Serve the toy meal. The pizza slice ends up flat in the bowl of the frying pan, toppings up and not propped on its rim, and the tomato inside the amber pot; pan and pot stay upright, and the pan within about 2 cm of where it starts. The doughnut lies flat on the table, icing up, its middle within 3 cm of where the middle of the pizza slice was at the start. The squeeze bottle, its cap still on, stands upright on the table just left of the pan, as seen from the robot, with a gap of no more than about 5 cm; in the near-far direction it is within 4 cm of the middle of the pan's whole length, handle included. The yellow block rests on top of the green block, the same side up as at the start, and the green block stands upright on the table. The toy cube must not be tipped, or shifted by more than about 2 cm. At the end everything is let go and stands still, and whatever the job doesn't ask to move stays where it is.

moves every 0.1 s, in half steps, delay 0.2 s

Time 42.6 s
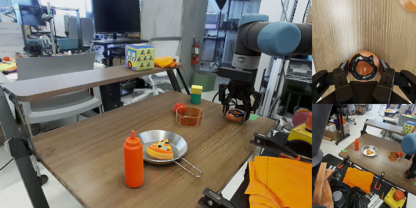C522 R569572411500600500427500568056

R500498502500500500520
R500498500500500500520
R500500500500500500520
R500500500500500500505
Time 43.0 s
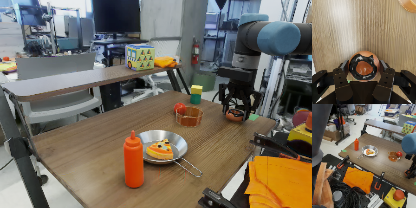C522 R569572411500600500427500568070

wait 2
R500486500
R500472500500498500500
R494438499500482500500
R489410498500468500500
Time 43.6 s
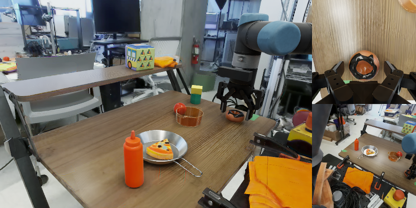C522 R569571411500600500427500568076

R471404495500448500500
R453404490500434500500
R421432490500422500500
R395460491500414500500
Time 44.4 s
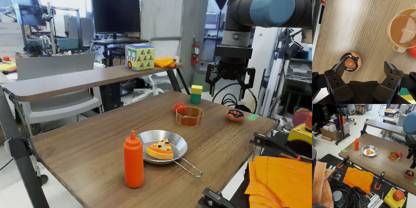C522 R553556411500600500403500523076

R352516535500420500500
R375516531500438500500
R407514525500458500500
R430512519498472500500
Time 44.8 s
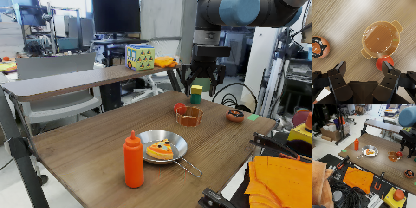C522 R536556415500600500401500487068

R452510513498482500500
R467510508498488498500
R478510504498492498500
R488510500
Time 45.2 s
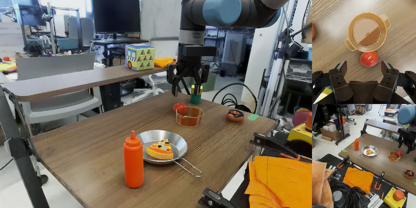C522 R526557418500600501404500473066

R494510499
R498508498
R498508498
R500508498
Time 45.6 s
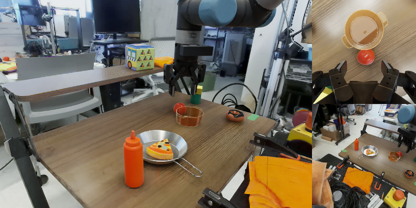C522 R525557419500600500404500471066

R500508498
R500506498
R500504498
hold
hold
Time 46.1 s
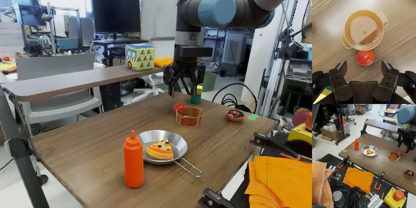C522 R524558418500600500404500471066

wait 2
R498512500
R498524498
R496542499
R495556497
R497558496
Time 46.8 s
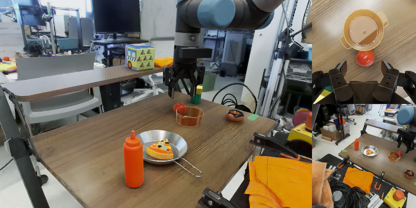C522 R524560419500600500404500471066

R499556494
R501548494
R501540494
R501532494
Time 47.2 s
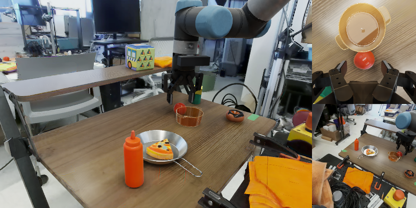C522 R523565419500600500404500471066

R503524493
R503518493
R503512493
R503510493
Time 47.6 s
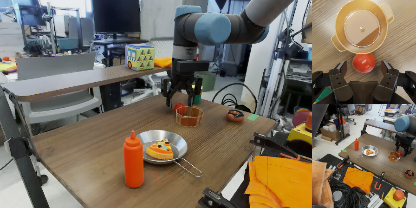C522 R523568419500600500404500470066

R503508493
R503506493500500500460
R503504493500500500460
R501502496500500500460
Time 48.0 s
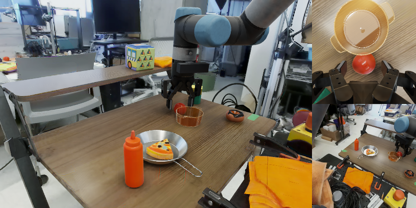C522 R523569419500600500404500471066

R500498498
R500496500500500500460
R498496502500500500460
R498494502500500500460
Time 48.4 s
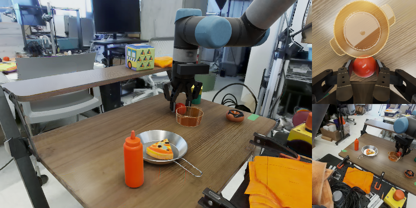C522 R524570418500600500404500471043

R498494502500500500460
R498494502
R498494502
R498494502
R498494502
R498478502
R498460502
R500420500
R500384498
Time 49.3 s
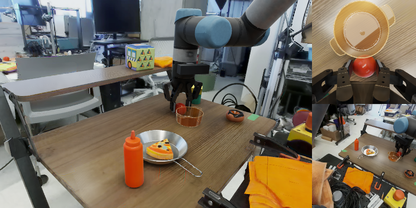C522 R524570418500600499404500471043

R504364489
R508356478
R515390459
R521426439
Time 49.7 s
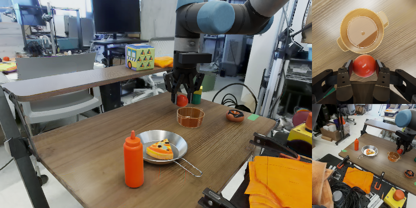C522 R524558416501600499404500471043

R526472428
R527508426
R522524441
R515530457
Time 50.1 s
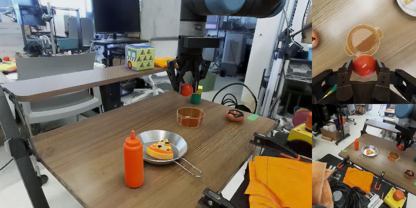C522 R527551408501600499404500471043

R508526474
R504520487
R501510496
R500506500
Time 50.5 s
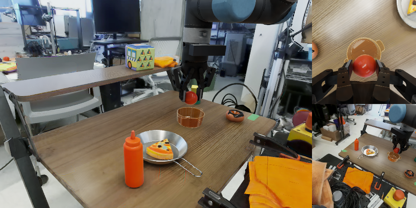C522 R529555403500600499404500471043

hold
hold
hold
hold
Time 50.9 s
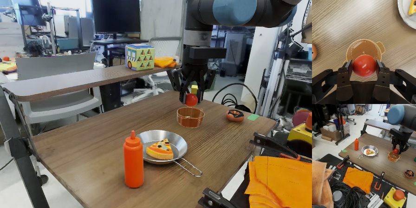C522 R529556403500600500404500471043

R501510496
R504522491
R504532491
R504540491
R503538493
R501534496
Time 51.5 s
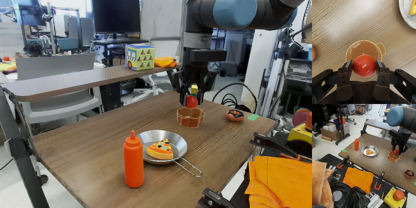C522 R530558402500600500404500471043

R502526498
R500522500
R500514500
R500510500
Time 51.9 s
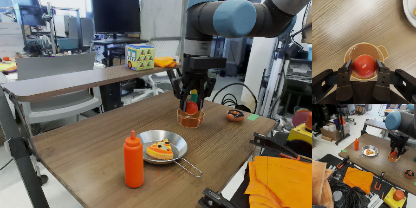C522 R530563402500600500404500471043

R500504500
hold
R500500500500500500514
R500500500500500500513
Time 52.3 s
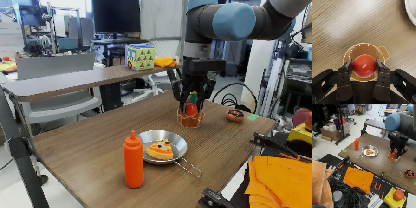C522 R530564402500600500404500471043

R500500500500500500513
R500500500500500500513
R500500500500500500513
hold
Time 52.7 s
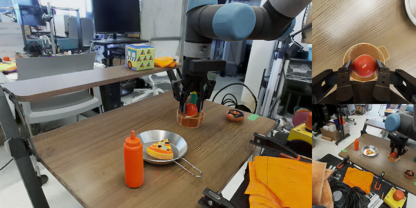C522 R530564402500600500404500471056

hold
hold
hold
R500488500
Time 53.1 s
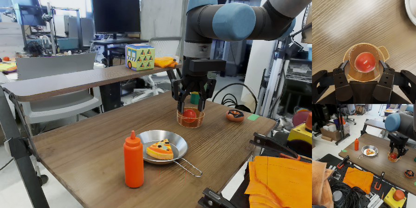C522 R530564402500600500404500471056

R500474500
R497444494500500500508
R493416493500500500508
R478400480502500502520
R463390466502500502520
R456404461502500502521
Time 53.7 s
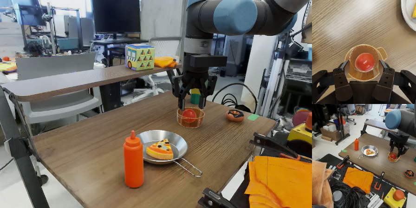C522 R530559400501600499404500471061

R454418460502500502518
R459436467502500502513
R465450474502500502508
R472462483502500502506
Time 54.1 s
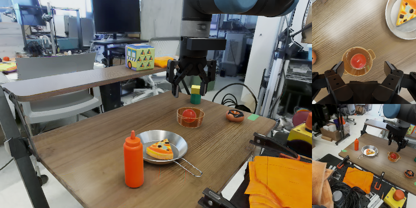C522 R525549395501600499404500471079

R478470490
R485476495
R488480500
R492484503
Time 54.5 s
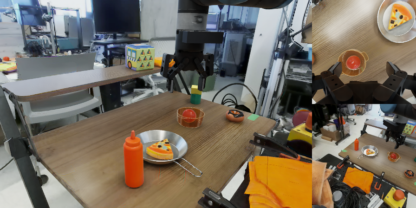C522 R523546392501600499404500470084

R493484505
R495486507
R495486507
R495488507
R497490505
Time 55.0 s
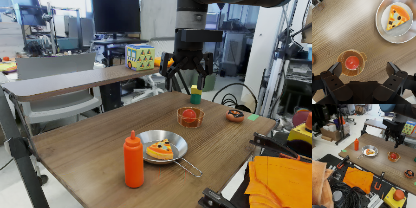C522 R522545392500600499404500470085

R497494505
R498498502
hold
hold
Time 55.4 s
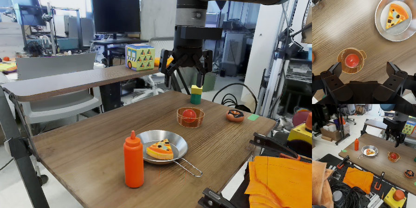C522 R521544392500600500404500471085

hold
R502502498
R502502498
hold
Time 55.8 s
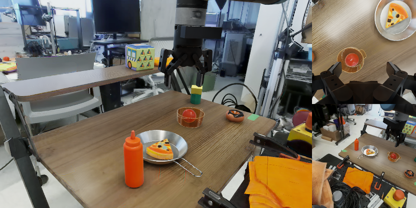C522 R521544393500600500404500471085

hold
hold
hold
hold
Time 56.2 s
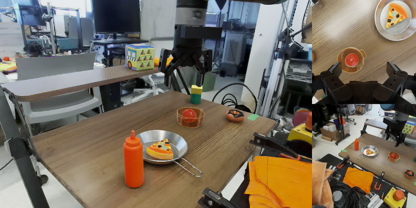C522 R521544393500600500404500471085

hold
hold
hold
hold
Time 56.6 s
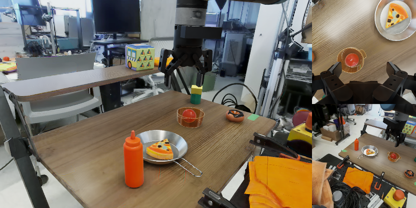C522 R521544392500600500404500471085

done
